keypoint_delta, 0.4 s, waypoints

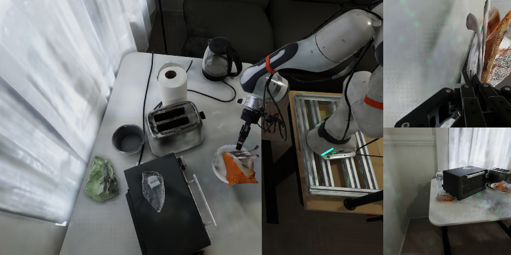R 211 969 393, -32 54 -78, -20 -84 -50, 6. Camera 1099, 1 89 45, 100 -1 0

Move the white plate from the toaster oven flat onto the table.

R499564525500493496503502502
